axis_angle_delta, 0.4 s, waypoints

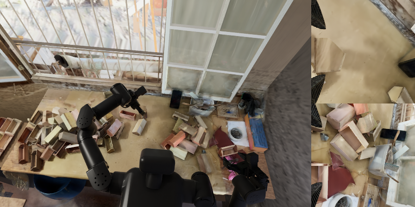R 263 -448 188, 75 30 -59, 36 -93 -2, 95. L 582 140 105, 25 -34 -91, -80 -59 0, 82. Camera -161 -2 1272, 57 3 -82, 9 -100 3

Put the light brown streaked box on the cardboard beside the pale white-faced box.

left position: -1.2 1.7 5.1; rotation: -0.24 -0.97 0.04 0.1; gripper: 8.2
